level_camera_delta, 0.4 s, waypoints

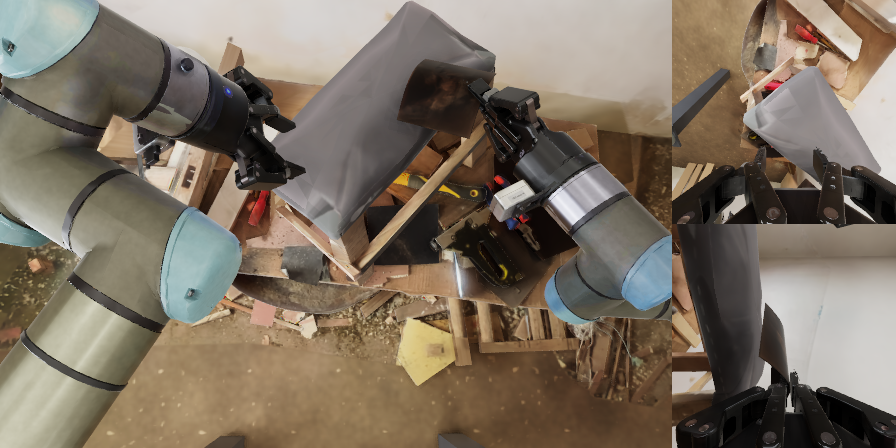R 193 552 334, -50 19 85, -16 -98 13, 6. L -54 542 247, 52 85 9, -18 0 98, 58. Camera 939, 1 96 27, 100 -1 0

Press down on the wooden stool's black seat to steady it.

R454529526506499508494 L458484476500499500529
